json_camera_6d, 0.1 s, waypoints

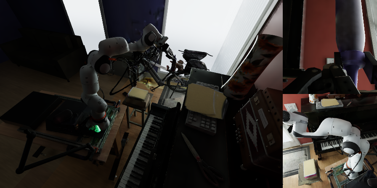R 281 -304 1068, 71 61 36, 25 -69 68, 32. Camera 1102, 0 -71 -70
{"arm": {"position": [0.281, -0.304, 1.068], "rotation": [-0.663, 0.395, 0.636, 0.247, -0.687, 0.684], "gripper": 0.032}}

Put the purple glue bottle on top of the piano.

{"arm": {"position": [0.296, -0.313, 1.021], "rotation": [-0.678, 0.410, 0.610, 0.216, -0.682, 0.698], "gripper": 0.022}}
